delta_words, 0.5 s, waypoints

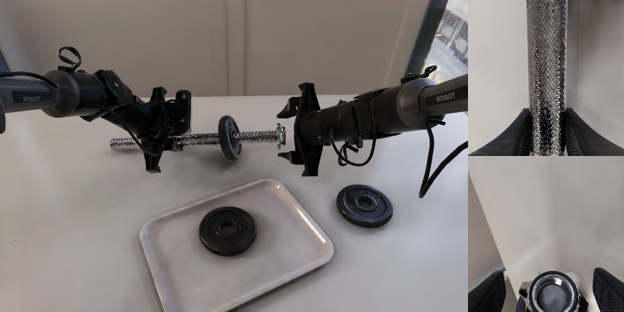R 93 401 545, -46 62 64, 1 72 -69, 69. L -125 426 565, 34 79 51, -3 55 -83, 25. Camera 460, -1 64 77, 100 2 0

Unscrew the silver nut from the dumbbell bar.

R left 15 near 4 tipnear 1 ccw 1 tipleft 1 open 2 L close 25
